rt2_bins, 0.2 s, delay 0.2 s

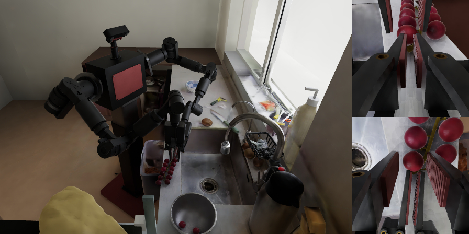R 487 -187 36, 0 -1 -100, -90 -43 1, 32. L 472 -160 16, 32 -89 -33, -94 -34 0, 7. Camera 929 -826 824, -46 68 -57, 83 56 0

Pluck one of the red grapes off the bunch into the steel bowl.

0 128 128 127 128 128 128 154 128 128 128 128 128 128 255
